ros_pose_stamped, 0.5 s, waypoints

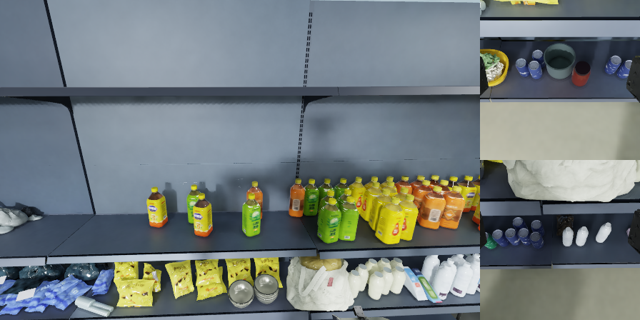R 618 -422 -141, 74 2 -67, 1 -100 -1, 94. L 559 432 -182, 74 2 -67, 1 -100 -1, 94. Base. Head 0 17. Camera 45 0 668, 96 -2 -29, -2 -100 0
right_pose: {position: {x: 0.6177, y: -0.4220, z: -0.1407}, orientation: {x: -0.915, y: -0.002, z: -0.403, w: 0.009}}
right_gripper: {position: 0.0940}
left_pose: {position: {x: 0.5588, y: 0.4323, z: -0.1816}, orientation: {x: -0.914, y: -0.005, z: -0.407, w: 0.006}}
left_gripper: {position: 0.0940}
base: {forward: 0.0000, left: 0.0000, turn_left: 0.000}
head: {pan: 0.000, tilt: 0.298}

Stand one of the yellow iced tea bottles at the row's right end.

right_pose: {position: {x: 0.6087, y: -0.2655, z: -0.0227}, orientation: {x: -0.887, y: -0.141, z: -0.434, w: 0.069}}
right_gripper: {position: 0.0660}
left_pose: {position: {x: 0.6031, y: 0.3821, z: -0.0140}, orientation: {x: -0.909, y: 0.117, z: -0.397, w: -0.051}}
left_gripper: {position: 0.0665}
